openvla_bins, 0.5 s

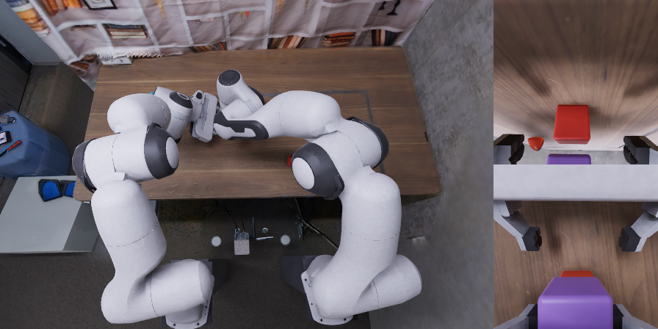R -51 -173 1080, 1 34 94, 8 -94 33, 41. L -109 -173 1108, 80 27 54, 9 -94 34, 78. Camera 1041, -1 -33 -94

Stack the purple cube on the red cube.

128 128 128 128 128 128 0 128 128 128 128 128 128 254
